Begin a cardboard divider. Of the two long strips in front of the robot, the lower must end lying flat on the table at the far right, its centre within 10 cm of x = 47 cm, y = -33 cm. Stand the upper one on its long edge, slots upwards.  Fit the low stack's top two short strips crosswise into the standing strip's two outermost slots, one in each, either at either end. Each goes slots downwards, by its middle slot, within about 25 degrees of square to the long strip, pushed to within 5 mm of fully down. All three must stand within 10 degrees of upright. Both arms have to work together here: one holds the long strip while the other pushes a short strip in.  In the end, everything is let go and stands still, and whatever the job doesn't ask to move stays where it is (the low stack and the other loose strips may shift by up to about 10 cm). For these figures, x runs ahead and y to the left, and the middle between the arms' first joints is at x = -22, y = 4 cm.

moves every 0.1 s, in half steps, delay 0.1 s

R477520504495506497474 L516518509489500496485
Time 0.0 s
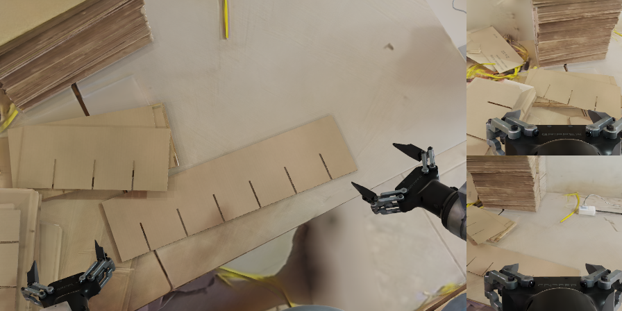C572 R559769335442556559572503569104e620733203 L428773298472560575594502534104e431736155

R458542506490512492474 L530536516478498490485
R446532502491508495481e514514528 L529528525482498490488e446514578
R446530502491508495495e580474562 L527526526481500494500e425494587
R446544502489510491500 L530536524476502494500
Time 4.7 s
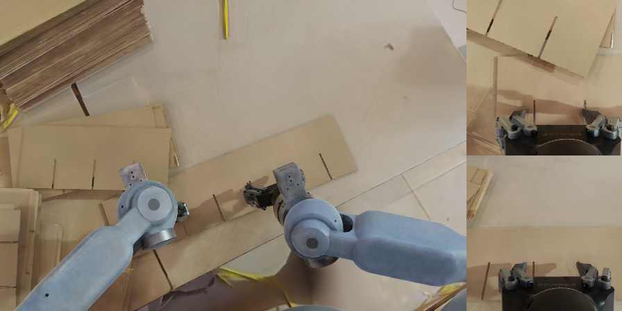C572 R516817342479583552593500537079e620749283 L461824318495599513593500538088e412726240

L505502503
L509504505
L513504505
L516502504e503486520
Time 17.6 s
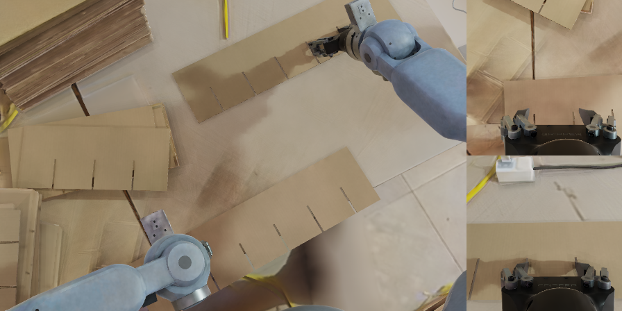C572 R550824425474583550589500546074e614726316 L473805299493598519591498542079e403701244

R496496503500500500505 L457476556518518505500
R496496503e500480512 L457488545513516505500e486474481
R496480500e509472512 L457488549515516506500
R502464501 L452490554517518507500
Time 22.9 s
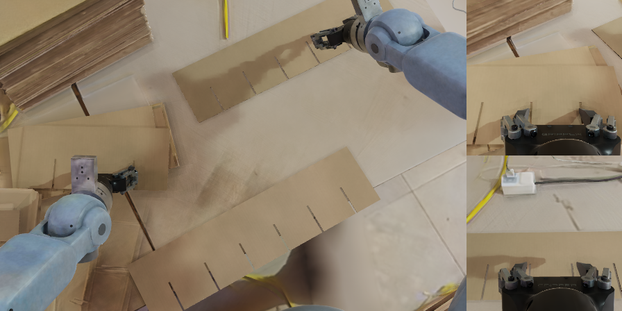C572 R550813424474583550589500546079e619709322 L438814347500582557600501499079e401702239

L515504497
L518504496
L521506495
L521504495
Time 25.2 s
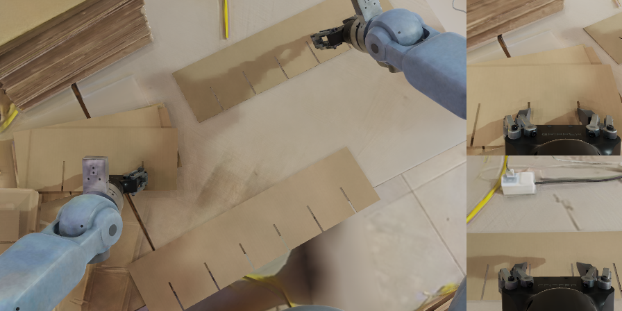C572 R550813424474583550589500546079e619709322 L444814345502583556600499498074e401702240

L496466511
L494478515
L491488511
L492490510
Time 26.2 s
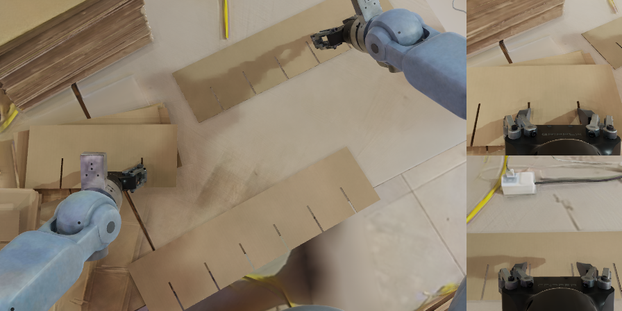C572 R550813424474583550589500546079e619709322 L443810347501582557600499499074e400700239

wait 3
L510472499503502499490
L517442498505504498490
L523428499505506498490
R489460478500500500460 L527416497504508497490
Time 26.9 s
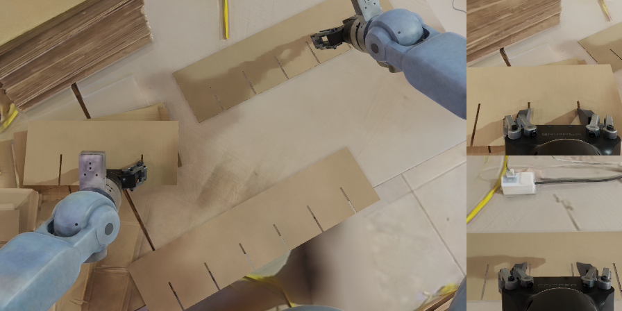C572 R550813424474583550589500546079e620708321 L445801346503581559600499497074e398696236

R477420455500500500460 L532402495506508497490
R457396445501496503464 L539400499513514493490e483480456
R447398439499494506483 L550414496516522491490e482490449
R453420444496494507493 L541450493516520491490
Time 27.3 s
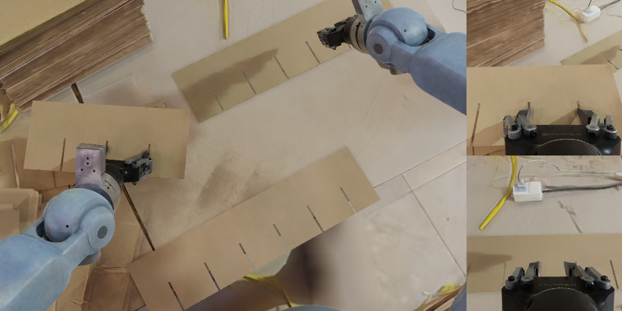C572 R546796414474583549589501546035e626702318 L452782346512575565599496486074e396691230

R455438453493494508500e517466494 L533476493516518493490
R460448453492494510500e514468496 L527488492513518493490
R477466471497496505500 L518498492506512494490
R474474468494496506500 L515500494507510495490
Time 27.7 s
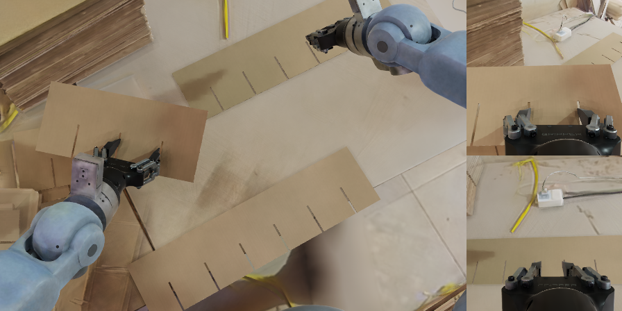C572 R539785407468583545587507549033e631697316 L458777346523568569596493474074e394691224

R463472452489494512500 L521498495512514495490
R456460451488492514500 L521504491511516492490
R473472471492494510500 L513506493506510494490
R469472469492494510500 L509508496506510497490
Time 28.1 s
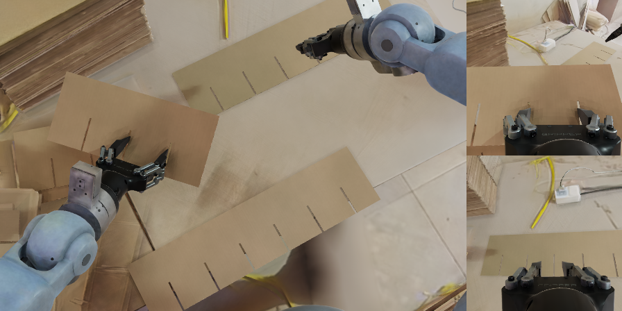C572 R532780398459583537584518551033e632695315 L462776346532561572593492465074e394692221

R464470457489494512500e505478498 L520502497512514495490
R452460451489492517500e505476498 L520506493511516492490
R472476468492494510500 L513508493506510494490
R473478467491494509500 L509506496506510497490
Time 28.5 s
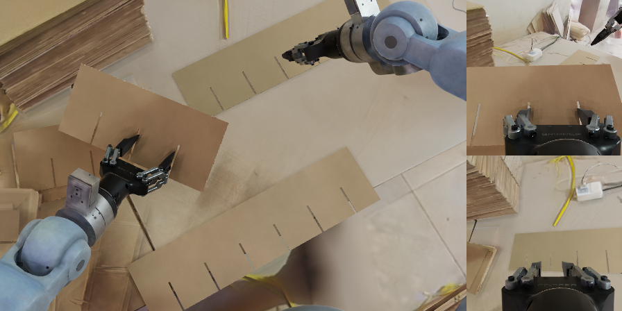C572 R525774390451582529580529553033e633692315 L465775345542554573589492455074e394694220

R463474455489494512500 L519502494512514495490
R456464451487492516500 L519506494513516493490
R470474467491494511500 L512510495506510494490
R471474470492496510500 L513506498505510496490
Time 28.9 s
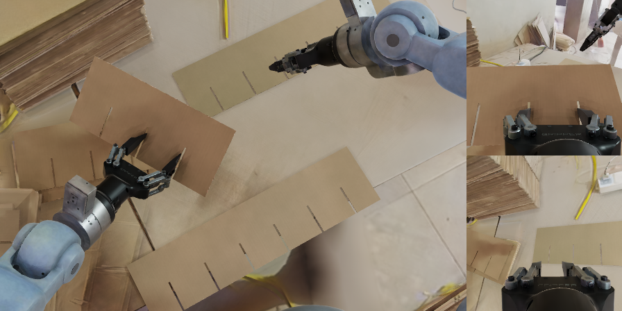C572 R518770381443580520575540553033e634691314 L469774345551546573584493446074e394696220

R462470456489494512500 L523500496510514494490
R455464450489492517500e499486502 L523502496513516493490e505526503
R472476468492494510500e499484502 L514508496507510495490e504522502
R474480468491494509500 L513504498507510495490
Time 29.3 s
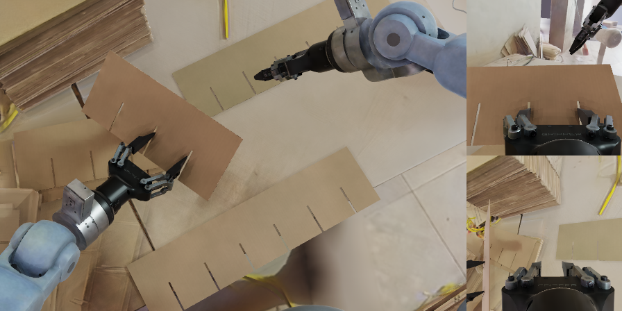C572 R511764373436576512569550552033e634690314 L472774345559538571578494438074e394698221

R462470456488494514500 L522500498512516495490
R454466447487492516500 L522502498513516493490
R469476465492494510500 L513506498507510495490
R466480466492494510500 L514506499507510495490
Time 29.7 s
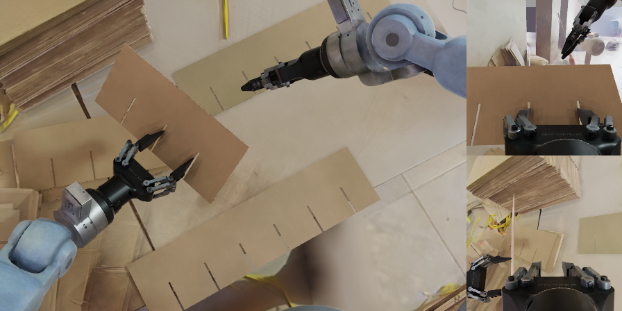C572 R505759365429570504562560550033e634689315 L476773344567530567571497430074e396701224

R455474457489492512500 L522500498513516493490
R447472448487492516500 L524502497515518494490
R444496460491494511500 L509506500506510497490
R446518473494496506500 L502506501
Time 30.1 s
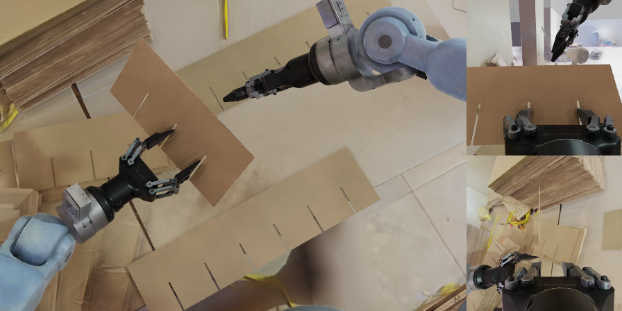C572 R495754357423563496554569548033e631690317 L480772344575522562564500423074e397704227

R453526478496496503500e468502528
R475516491e481492517 L504502497
R481512497 L504502497
R479514500
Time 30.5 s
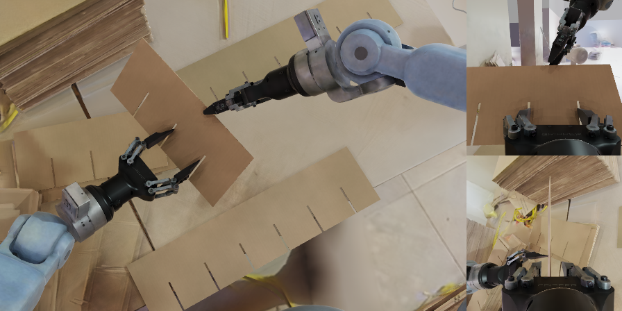C572 R489758354422563494553570548033e627690321 L480772344575522562564500423074e397705227

R479518497
R485518498
R488514498
R489512499e487488511
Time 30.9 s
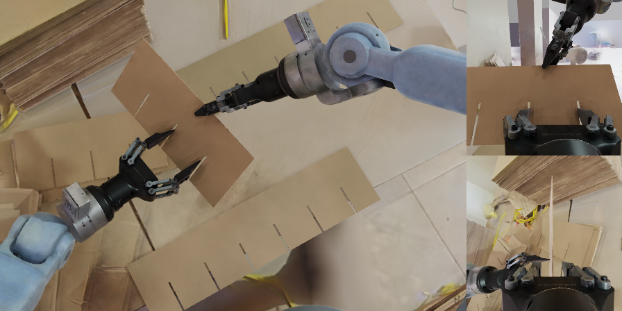C572 R485760354422562494552570548033e624691323 L480772344575522562564500423074e397705227

R489512499e486484513
R488508500
R488508500
R491506500
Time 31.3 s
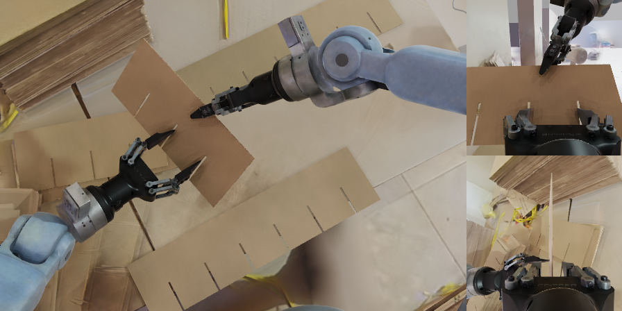C572 R483762354422563494553570548033e622690324 L480772344575522562564500423074e397705227

R496504498
R499504497
R499504497498500499467
R499504497498500499467
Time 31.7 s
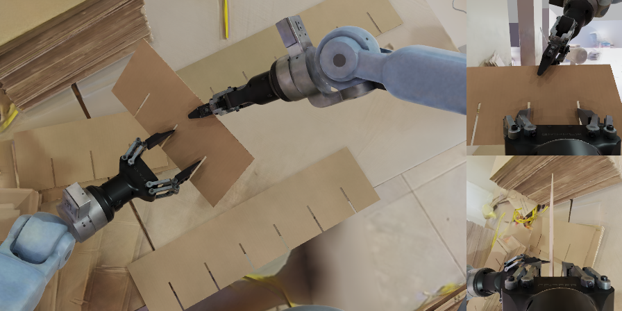C572 R482763354422562494553570548022e622690325 L480772344575522562564500423074e397705227

R499504497500500500479
R500502500
hold
hold
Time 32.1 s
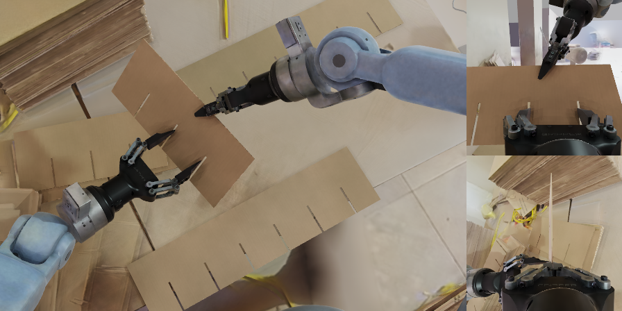C572 R482763354422563494553570548002e622690325 L480772344575522562564500423074e397705227

hold
L499500502500500500514
L499500502500500500505
hold
hold
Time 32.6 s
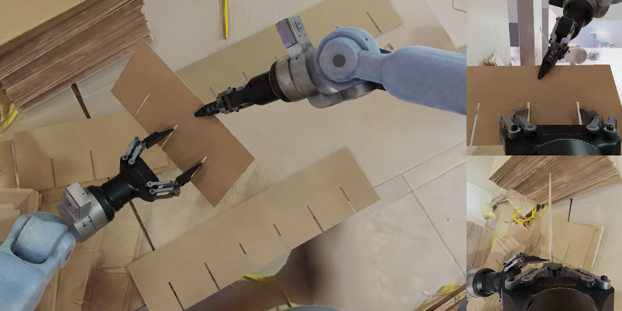C572 R482763354422562494553570548002e622690325 L480772344575522562564500423079e397705227

hold
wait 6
L479492479502498501500
L459486459
L447484450501498503500
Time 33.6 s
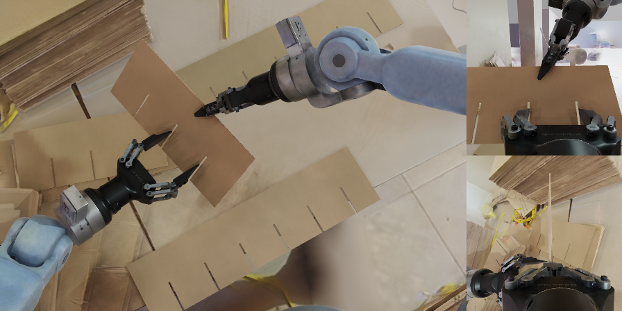C572 R482763354422562494553570548002e622690325 L476771340575522563564500423078e396703222

L464498441507498513460
L477510435513496521460
Re495482504 L491512442509496516466
Re494478506 L495514443511496517485e496498436
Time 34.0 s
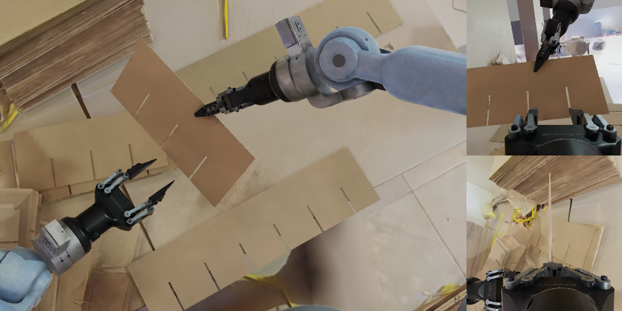C572 R482763354422563494553570548002e622689325 L469772329570526566566513426039e393699210

L496522436516494525495e498500428
L497518452510494515500
R506496489507504488499 L502516451510496515500
R514490478515508476499 L496522441516494525500
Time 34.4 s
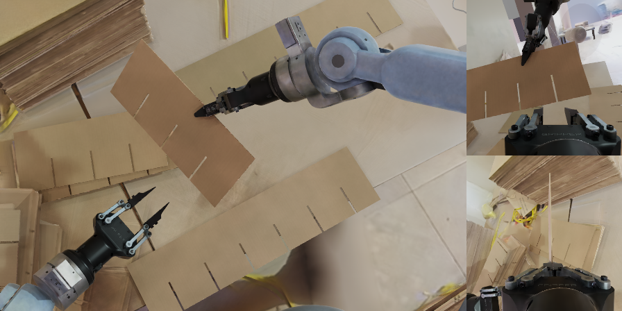C572 R484764354425566497557567548002e621687325 L468775320563529572565532431035e393698199

R506482473512504486499 L501522448507494516500
R506484473512504486499 L503520449507494516500
R515488476517508477499 L493522442514494524500
R504484472513504484499 L498522449507496516500
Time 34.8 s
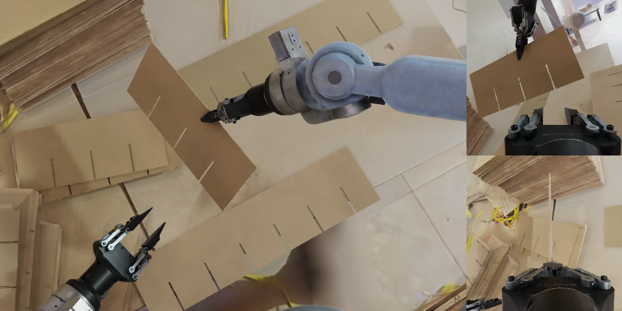C572 R486762350436576509569552551002e621684326 L466780309555531578561549437035e394697191

R502484471511504483499 L500520450508494514500
R514486475515508476499 L493522442516492525500
R503486474512502486499 L498524446507496516500
R504488472513504484499 L501520448508496514500
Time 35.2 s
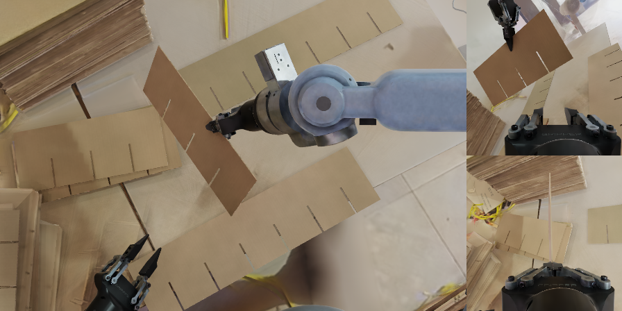C572 R487759345446582518576539552002e617681328 L465784299548532582556560443035e395696184

R514488478518510476499 L492522443516492525500
R504488472511502483499 L499526447507494516500
R508490477511502483499 L500526450507496516500
R518490480517510477499 L494528444514494524500
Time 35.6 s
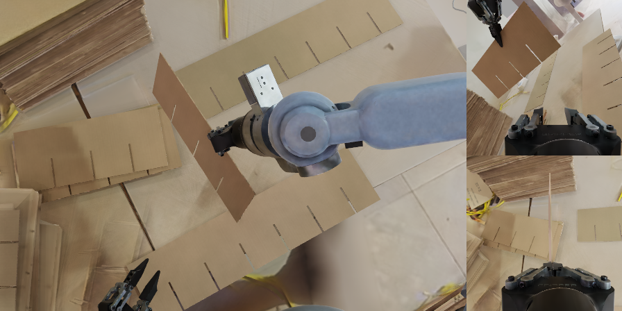C572 R491757343460587529584521550002e609678333 L464787291540529587548574453035e396697181

R505490475511504483499 L497532448507494516500
R508492477511504483499 L499536452507494516500
R519488483517508477499 L497540448514494524500e508532498
R510492478512504482499 L503540449506496517500e507528495
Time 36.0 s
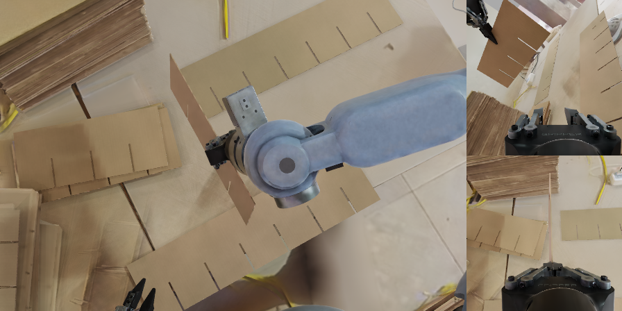C572 R492755338475588540588504547002e598674337 L463793281532526591537585463035e397700181

R504498493505502491499 L500544454507496516500
R505502503e490466497 L498546458513494521500
R506500506e496460495 L503554454508496518500
R505498507 L505556457506496517500
